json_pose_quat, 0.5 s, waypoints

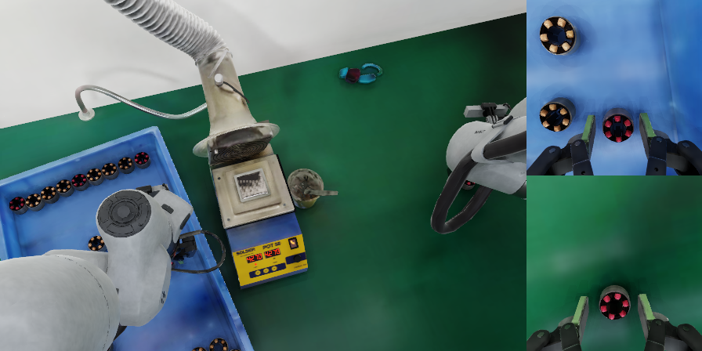R 544 -535 21, 17 -3 -99, -20 -98 0, 60. L 542 139 21, 17 0 -99, -2 -100 0, 54. Camera 184 39 893, 49 -14 -86, -28 -96 0
{"right": {"position": [0.544, -0.535, 0.021], "rotation": [0.007, 0.991, -0.098, 0.085], "gripper": 0.060}, "left": {"position": [0.542, 0.139, 0.021], "rotation": [0.001, -0.996, 0.009, -0.086], "gripper": 0.054}}

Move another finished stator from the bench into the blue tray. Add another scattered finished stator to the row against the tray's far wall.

{"right": {"position": [0.544, -0.535, 0.022]}, "left": {"position": [0.541, 0.140, 0.022], "rotation": [0.001, -0.996, 0.010, -0.088], "gripper": 0.014}}
